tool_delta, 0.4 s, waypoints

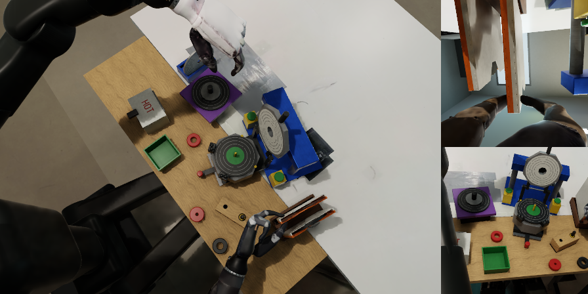R 150 772 30, 91 15 37, -37 -7 93, 12, tips -19 89 179, -20 123 190, -27 87 128, -44 92 126, -64 97 121. L -1 540 312, -3 96 -28, 97 -4 -23, 29, tips -2 102 164, -4 155 169, 13 111 115, 30 104 112, 46 110 111. Camera 917, -1 96 27, 100 1 0

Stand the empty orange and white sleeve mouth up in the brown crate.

R504502499500500500488t500499500i500500500 L502499499499500499505t500500500i500500500
